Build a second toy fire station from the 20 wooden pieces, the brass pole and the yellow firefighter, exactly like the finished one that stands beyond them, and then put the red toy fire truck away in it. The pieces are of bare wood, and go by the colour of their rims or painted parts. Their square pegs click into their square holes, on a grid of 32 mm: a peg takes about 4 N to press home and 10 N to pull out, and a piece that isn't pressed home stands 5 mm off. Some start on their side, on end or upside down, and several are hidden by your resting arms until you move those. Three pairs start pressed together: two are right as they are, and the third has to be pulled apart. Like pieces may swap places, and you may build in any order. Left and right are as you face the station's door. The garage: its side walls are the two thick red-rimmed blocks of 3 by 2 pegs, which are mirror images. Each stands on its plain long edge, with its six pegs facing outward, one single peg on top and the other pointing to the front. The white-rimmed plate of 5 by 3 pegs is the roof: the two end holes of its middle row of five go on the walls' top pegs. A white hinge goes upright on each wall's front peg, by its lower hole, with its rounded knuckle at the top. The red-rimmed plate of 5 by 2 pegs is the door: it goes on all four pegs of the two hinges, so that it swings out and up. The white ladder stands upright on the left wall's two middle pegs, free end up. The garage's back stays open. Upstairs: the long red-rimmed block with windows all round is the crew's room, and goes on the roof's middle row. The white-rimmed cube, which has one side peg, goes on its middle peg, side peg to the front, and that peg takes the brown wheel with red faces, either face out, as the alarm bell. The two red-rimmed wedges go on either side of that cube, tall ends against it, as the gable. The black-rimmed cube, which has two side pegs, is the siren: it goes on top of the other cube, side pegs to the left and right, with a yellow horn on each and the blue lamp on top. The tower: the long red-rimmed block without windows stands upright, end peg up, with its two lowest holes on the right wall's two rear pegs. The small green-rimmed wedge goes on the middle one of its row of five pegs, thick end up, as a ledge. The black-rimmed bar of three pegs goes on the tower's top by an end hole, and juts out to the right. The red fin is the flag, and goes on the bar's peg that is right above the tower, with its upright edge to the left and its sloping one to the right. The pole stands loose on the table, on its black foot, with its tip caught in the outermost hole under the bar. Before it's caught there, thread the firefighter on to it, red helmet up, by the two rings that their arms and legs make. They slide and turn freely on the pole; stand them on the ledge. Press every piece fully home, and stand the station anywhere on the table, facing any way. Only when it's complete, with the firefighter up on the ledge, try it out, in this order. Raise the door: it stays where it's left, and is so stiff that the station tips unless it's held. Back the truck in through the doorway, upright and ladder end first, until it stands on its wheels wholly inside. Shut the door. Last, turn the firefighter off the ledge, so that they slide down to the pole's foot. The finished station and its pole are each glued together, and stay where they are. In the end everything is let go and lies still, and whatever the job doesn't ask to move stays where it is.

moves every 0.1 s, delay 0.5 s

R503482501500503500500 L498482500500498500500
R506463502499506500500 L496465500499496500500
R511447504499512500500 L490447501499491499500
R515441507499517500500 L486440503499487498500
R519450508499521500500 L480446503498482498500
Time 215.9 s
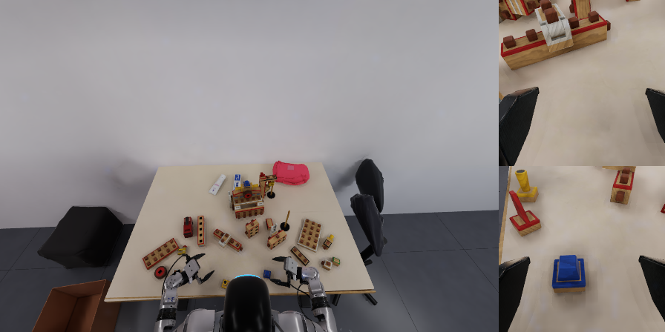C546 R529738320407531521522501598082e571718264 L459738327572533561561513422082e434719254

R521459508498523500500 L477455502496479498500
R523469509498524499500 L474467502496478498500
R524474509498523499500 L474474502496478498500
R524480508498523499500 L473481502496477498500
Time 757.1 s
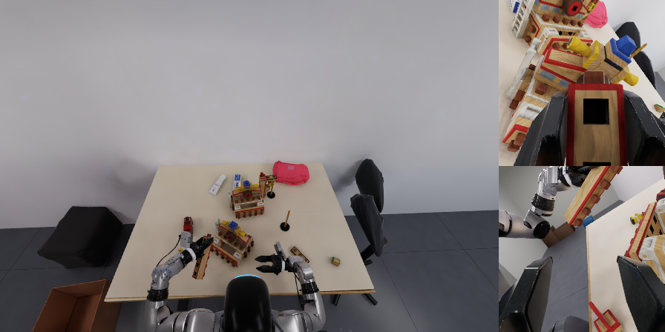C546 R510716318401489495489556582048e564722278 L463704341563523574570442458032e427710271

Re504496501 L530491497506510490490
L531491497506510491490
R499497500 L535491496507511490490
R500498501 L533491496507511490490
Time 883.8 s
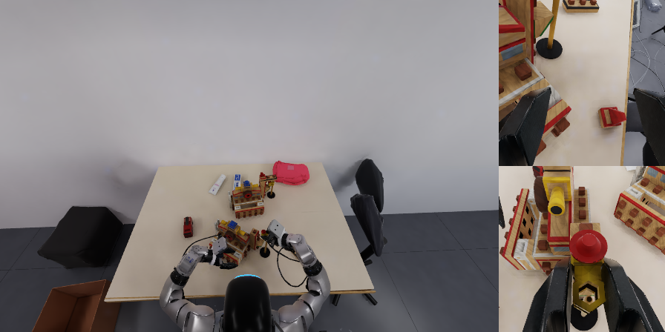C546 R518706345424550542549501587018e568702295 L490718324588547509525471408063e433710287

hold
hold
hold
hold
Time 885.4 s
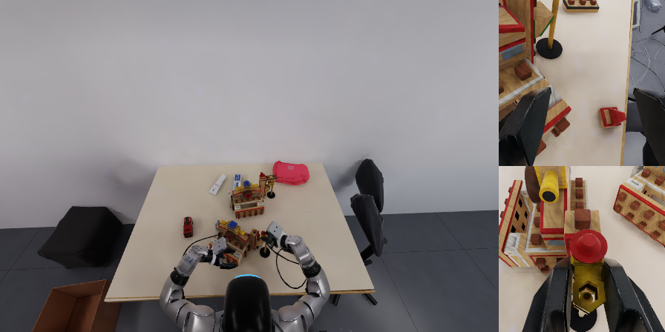C546 R518711346425551542549500587019e568705294 L490718324588547509525471408063e433710287

R500510500
R500508500
R500508500
R500509500
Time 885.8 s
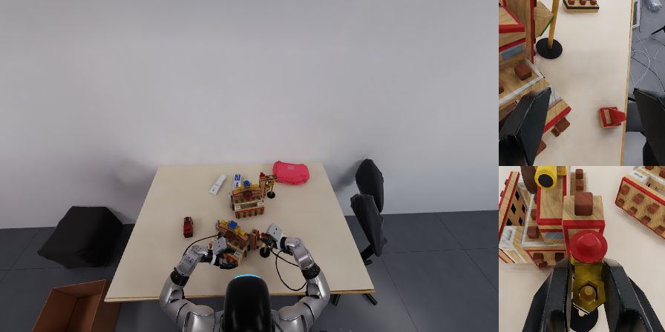C546 R518715346425551542549500587019e568707292 L490718324588547509525471408063e433710287

R499508500
R499508500
R499506499
R500505500
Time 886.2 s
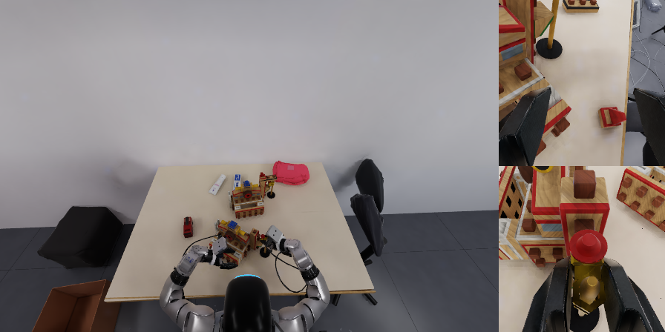C546 R518719346425551542549500587019e568709291 L490718324588547509525471408063e433710287

R500504499
R500503499
R500502499
hold
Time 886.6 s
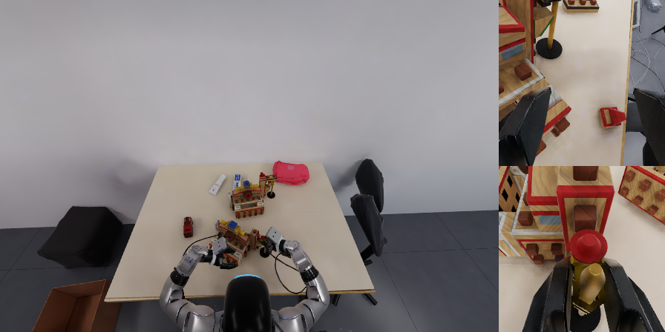C546 R518722346425550542549500587019e568710290 L490718324588547509525471408063e433710287

hold
hold
hold
hold
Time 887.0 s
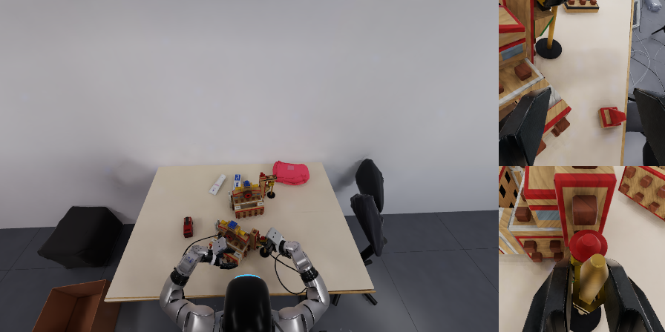C546 R518723346425550543549500587019e568711289 L490718324588547509525471408063e433710287

hold
hold
R499500500500500500521
R499500500500500500521
R499500500500500500517
R500500500
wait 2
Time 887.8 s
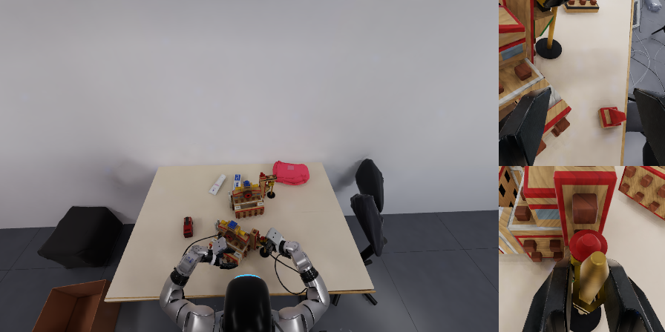C546 R518724346425550543549500587020e568711289 L490718324588547509525471408063e433710287

hold
R505497497
R509494494
R516489491
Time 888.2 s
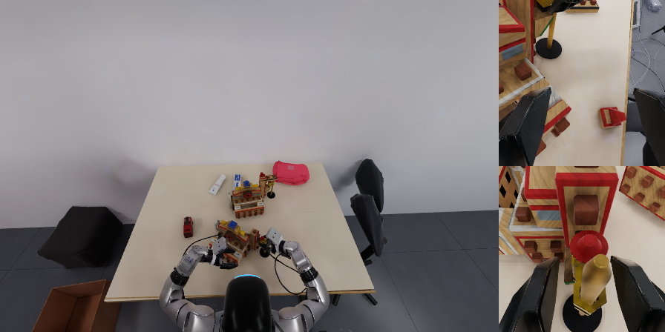C546 R518724346425550543549500587038e568711289 L490718324588547509525471408063e433710287

R517485488
R521483486
R522481485
R528484485500501502506
R532486485500504502506
R535497488501506502511
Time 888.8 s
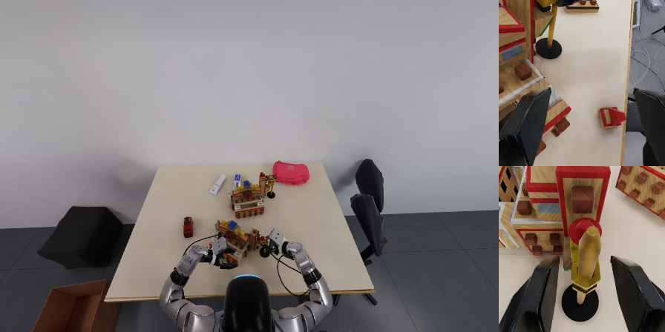C546 R522722344426551543550499587038e571710286 L490718324588547509525471408063e433710287

R535504491502507501509
R533509494503507501505
R535512497503508500506
R535516497503508500506
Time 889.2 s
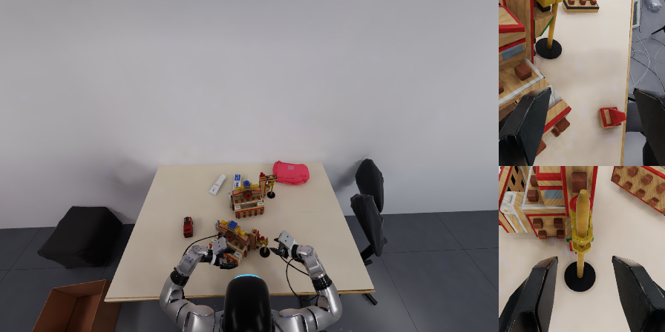C546 R529718340426552543550500586040e575706281 L490718324588547509525471408063e433710287

R534517498502508500500
R534518497502508499500
R535519496501508499500
R534520495501507499500
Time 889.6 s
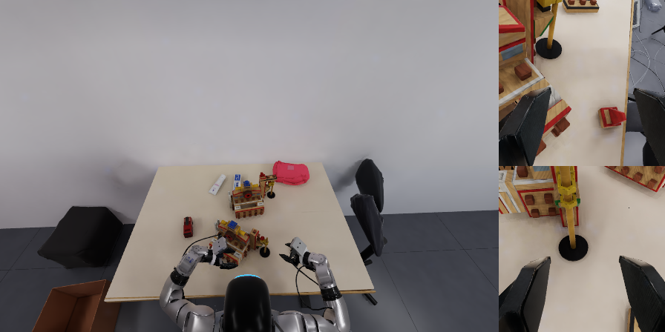C546 R543722335429551549558502582052e578706270 L490718324588547509525471408063e433710287

R532520497501507499500
R528519498501507500500
R523518498500506500500
R519516498499505500500
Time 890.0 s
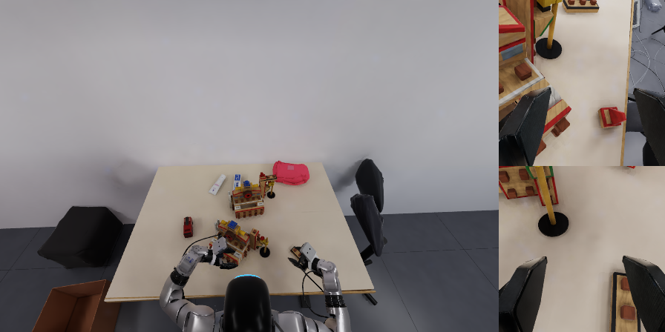C546 R552727334433550555564502577056e577709264 L490718324588547509525471408063e433710287

R514512498499503499500
R508510501499503500500
R503509503
R501509504500502500500
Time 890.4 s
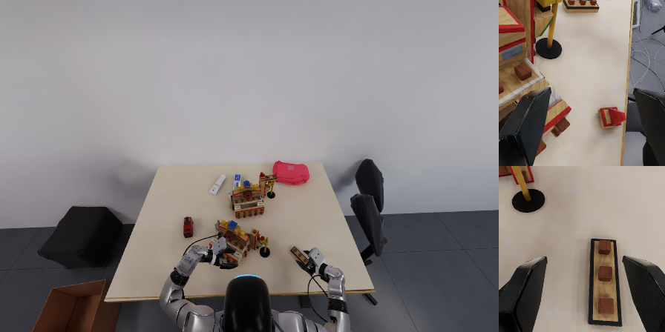C546 R564735333439549562572501570056e576711262 L490718324588547509525471408063e433710287

R501509504500502499500
R501509504499502499500
R500508504499502500500
R500508503
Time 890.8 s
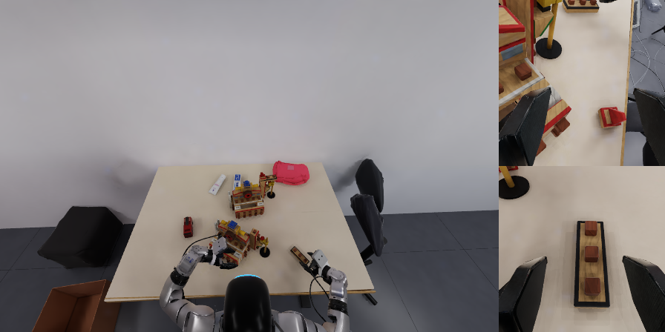C546 R568739333441549564574501567056e575712262 L490718324588547509525471408063e433710287

R501505501
R501503500
R501502499
hold
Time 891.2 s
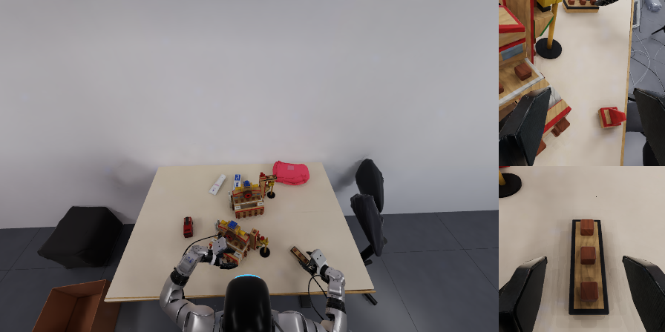C546 R567741335443549566576500566056e574714264 L490718324588547509525471408063e433710287

hold
hold
hold
R497504504
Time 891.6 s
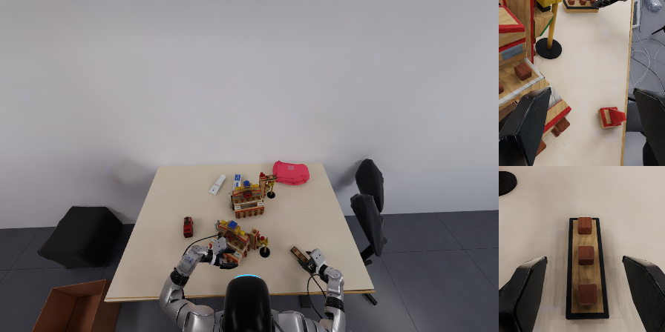C546 R567743336443549566576501565056e574715265 L490718324588547509525471408063e433710287

R493508509
R491510512
R491511511
R493510509
R494508508
R496506505500501499500
R496505504
R497503502
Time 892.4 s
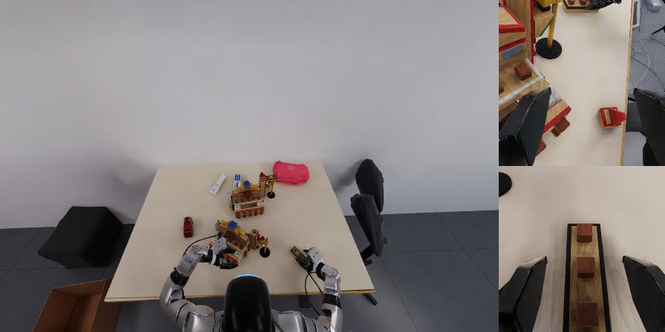C546 R565745339443549566576501565056e573716267 L490718324588547509525471408063e433710287

R498501501
R499500501500499500460
R499500500500499500460
R499500500500499500460
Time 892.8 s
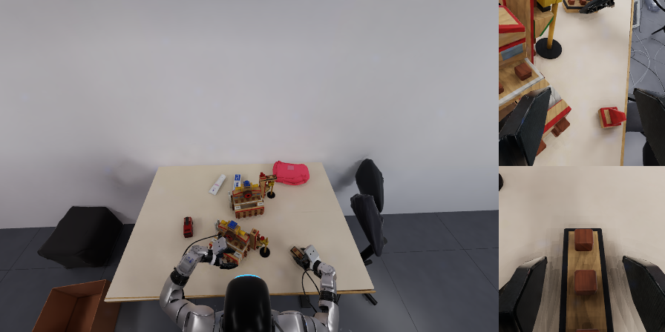C546 R563747342444549567577501564056e572717270 L490718324588547509525471408063e433710287

R499500500500500500470
R499500500500500500470
R499500500500500500470
R499497499
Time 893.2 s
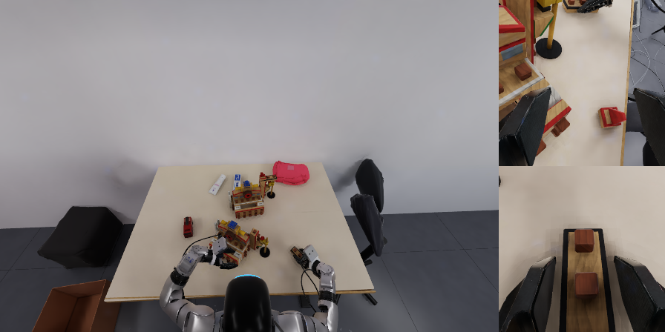C546 R563748342444549567577500564037e571718270 L490718324588547509525471408063e433710287

R499494499
R500489499
R501484501
R500480501
R500479500
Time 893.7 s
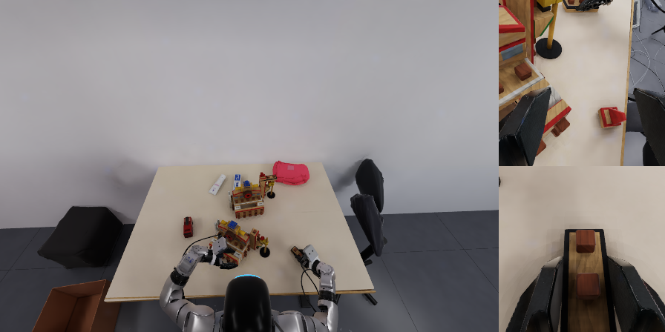C546 R563748342444549567577500564031e571717270 L490718324588547509525471408063e433710287

R500485500
R500492501
R500496501
R501496501
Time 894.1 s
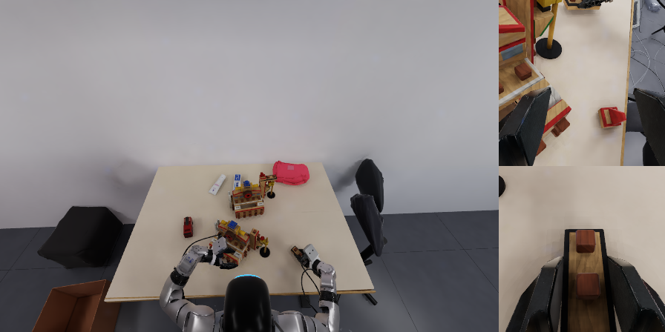C546 R563746342444550566577500564031e572717269 L490718324588547509525471408063e433710287

R501496501
R501496501
R500497501
R500496501
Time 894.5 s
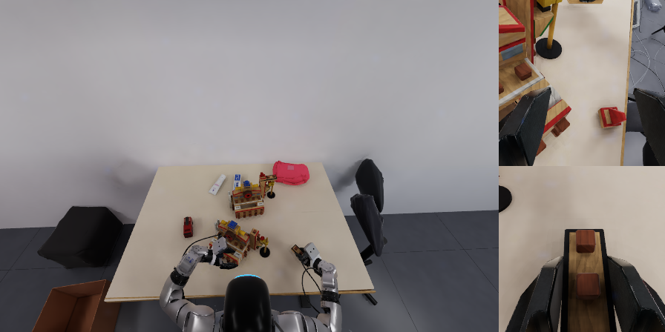C546 R562742342444550566577500564031e573715268 L490718324588547509525471408063e433710287

R500497501
R500498501
R501498501
R501498501
R501498501
R500498501
R500498501
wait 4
R496481503501499501490
R493464506501499502490
R481452513501498505490
R472451518501497507490
R463454520500496508490
R460461518499494508490
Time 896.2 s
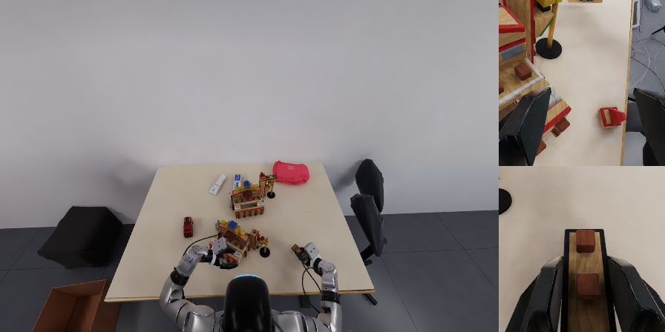C546 R563741342444550567577500564031e573715269 L490718324588547509525471408063e433710287

R455465515498493507490
R454466513497492505490
R450467507497490503490
R450470503496490501490
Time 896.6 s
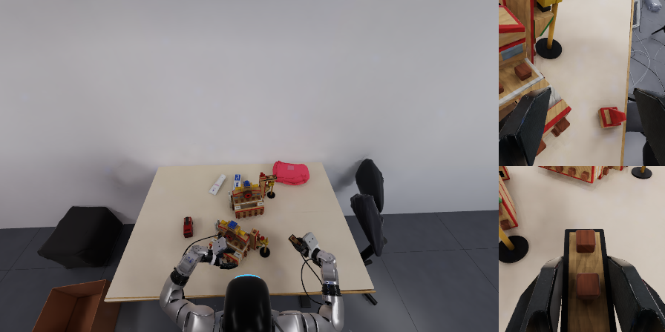C546 R557725347440545567575501566031e575710273 L490718324588547509525471408063e433710287

R449473496496488497490
R448473491496488494490
R456491487496489492490
R465506486496491491490
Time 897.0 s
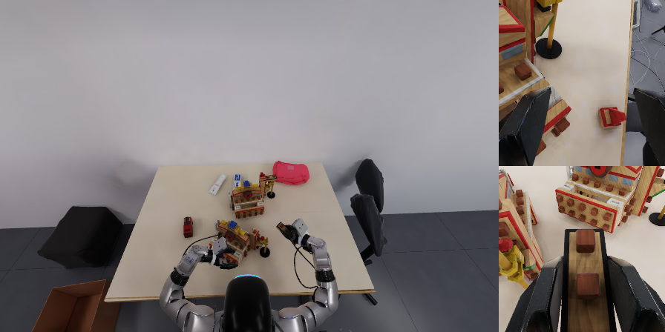C546 R540706355431538561568505573031e573705287 L490718324588547509525471408063e433710287

R475513488497493492490
R480508491499495494490
R488510495500497496490
R493511498e502502497
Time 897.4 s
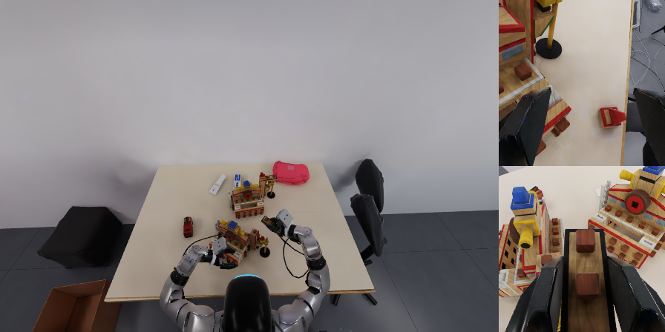C546 R522694353424540551557503582031e567698298 L490718324588547509525471408063e433710287

R497511500e504502495
R497509500
R496508501
R497507501
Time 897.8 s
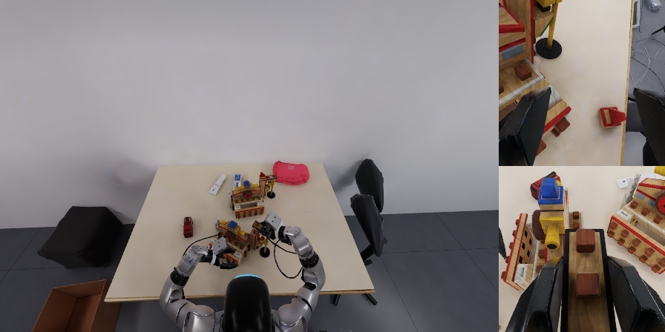C546 R514696350424548544551501586031e564696302 L490718324588547509525471408063e433710287

R497507501
R498506501
R498503502
R498501502
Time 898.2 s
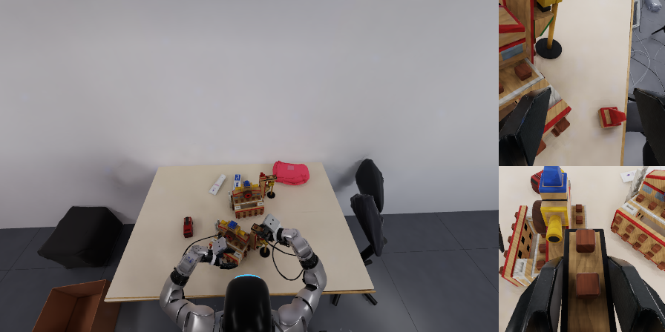C546 R513701349424549543550500587031e565698300 L490718324588547509525471408063e433710287

R498500502
R499500502
R499500502
R499500502
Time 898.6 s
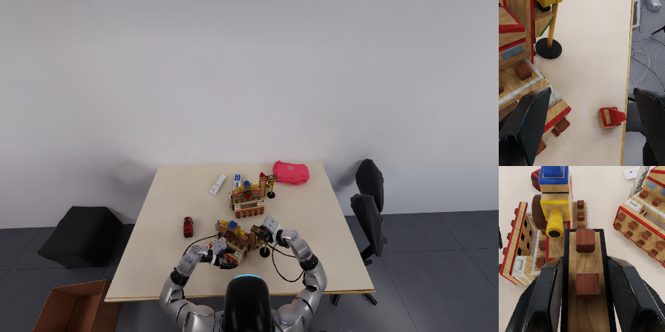C546 R513703348424549542549501587031e565699300 L490718324588547509525471408063e433710287

R499500502
R499500502
R499500502
R500500502
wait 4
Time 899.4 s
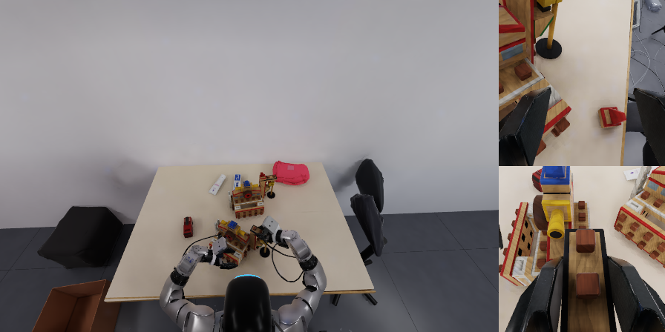C546 R512703348424549542549501587031e565700300 L490718324588547509525471408063e433710287

hold
R500500501
R500502502
R500502501
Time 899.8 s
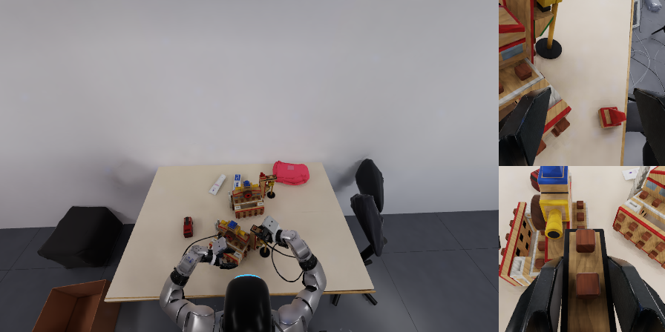C546 R512703349424549543549500587031e565700300 L490718324588547509525471408063e433710287

R500502500
R500503500
R500502500
R499502499
R500502499
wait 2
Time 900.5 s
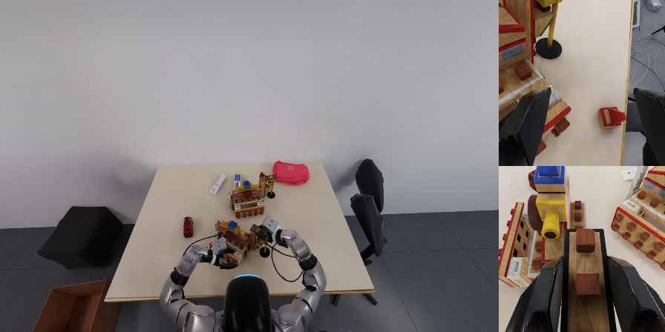C546 R512704349424549543550500587031e565700300 L490718324588547509525471408063e433710287

hold
hold
R500501499499499500490
hold
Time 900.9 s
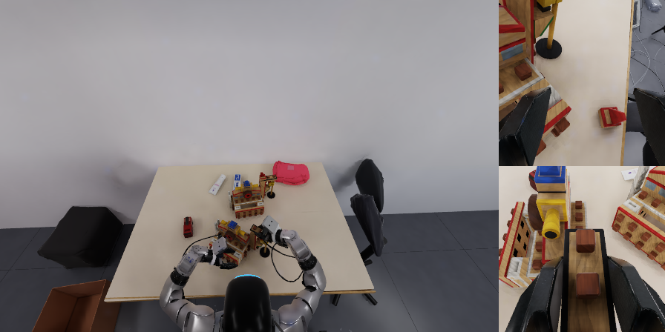C546 R512704349424549543549500587031e565700300 L490718324588547509525471408063e433710287

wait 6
R500500500
R500501500
R500503500
R501505499
R501507499
R500506499
R500505499
R500505499
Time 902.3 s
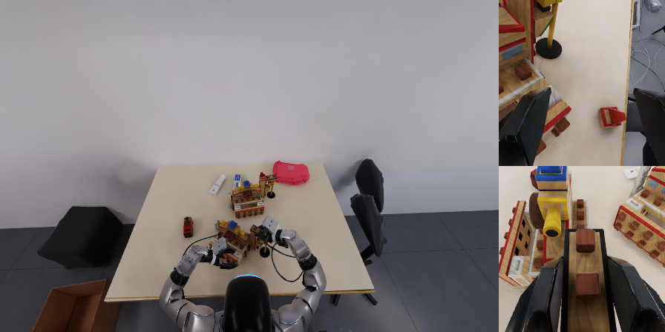C546 R512705349424549542549501587031e565700299 L490718324588547509525471408063e433710287

R500505499
R500505499
R500505499
R500505499
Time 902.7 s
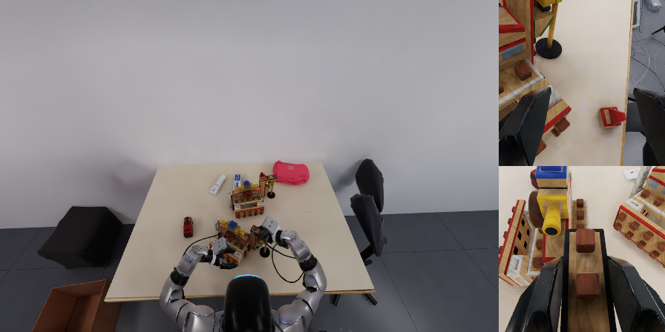C546 R512705349423548542548500588031e566701299 L490718324588547509525471408063e433710287

R500505499
R500504499
R500504499
R500504499
R500504499
R500504499
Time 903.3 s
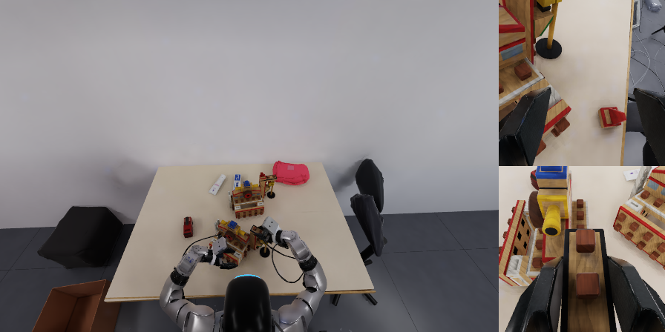C546 R512705349423548542548500588031e566701299 L490718324588547509525471408063e433710287

R500504499
R501504499497501499490
R503504500497501499490
R501503500
R500499502
R499499501
R498499500
R498498499
R499498498
R500498498
R501498498
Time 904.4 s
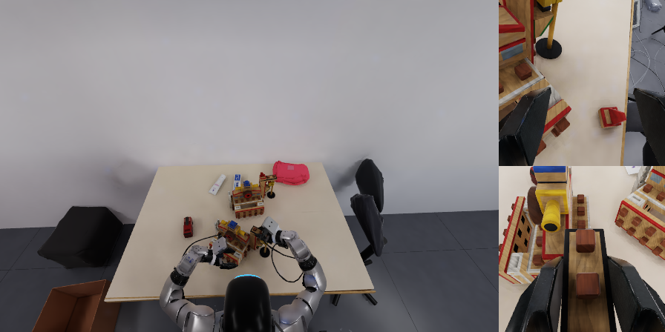C546 R512707349424550541549502587031e565701299 L490718324588547509525471408063e433710287

R502498499
R502499500
R501499501
R500500501
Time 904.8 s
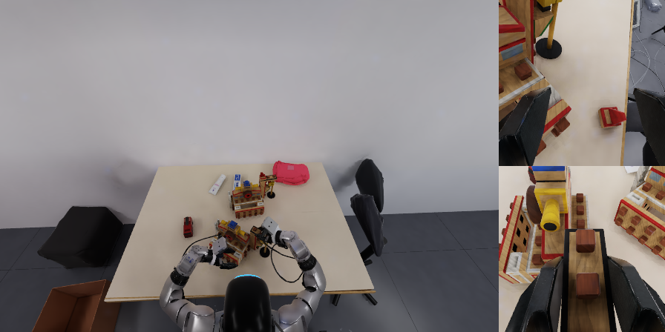C546 R512707349425550542549501587031e565701299 L490718324588547509525471408063e433710287

hold
hold
hold
hold
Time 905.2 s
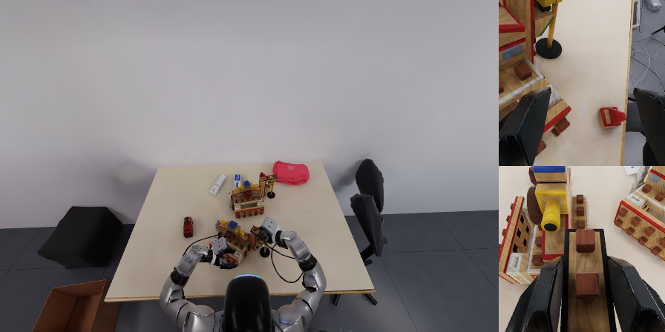C546 R512707349424550542549501587031e565701299 L490718324588547509525471408063e433710287

R500502499
R501505499499500500490
R501508499498501500490
R502510499
R502511499497501499490
R503512498497501498490
R502512498496501498490
R502511499497501498490
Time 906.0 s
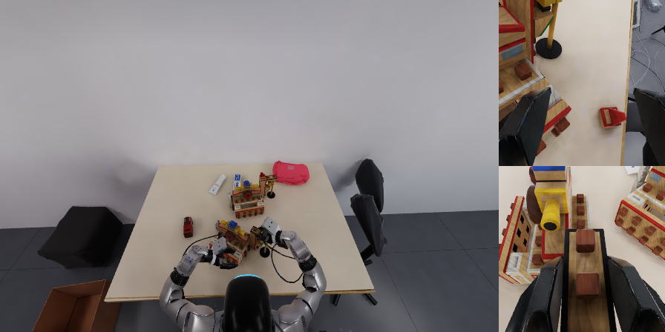C546 R512707349424550542549502587031e565701299 L490718324588547509525471408063e433710287

R501506499498500499490
R500500500500500500490
R500498500501500501490
R499497500
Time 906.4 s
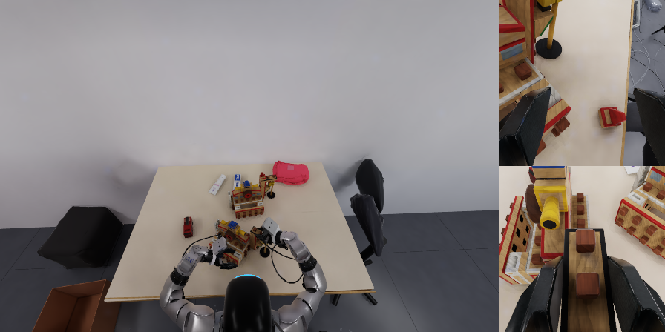C546 R512708349424549542549502587031e566702298 L490718324588547509525471408063e433710287

R499498500
hold
hold
hold
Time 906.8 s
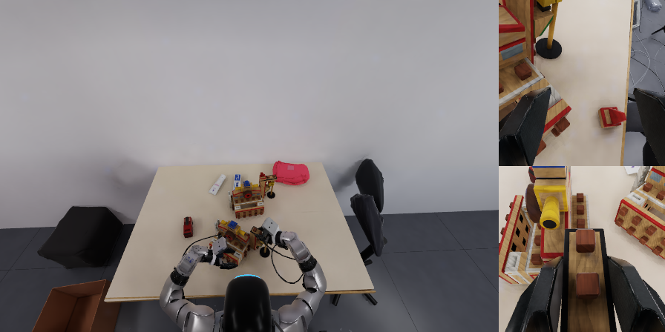C546 R512708349424549542549501587031e566702298 L490718324588547509525471408063e433710287

R500498500501499501527
R500498500501500501527
R500498500501500501523
R499497500502499500506
R499496500
R499496500
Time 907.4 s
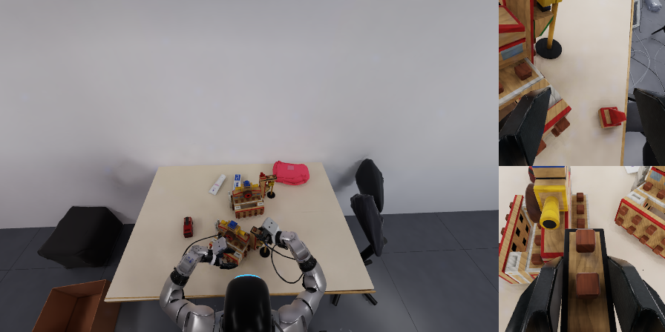C546 R512708349424550542549502587033e565702298 L490718324588547509525471408063e433710287

R499496500
R500496500
R503494498
R507491496
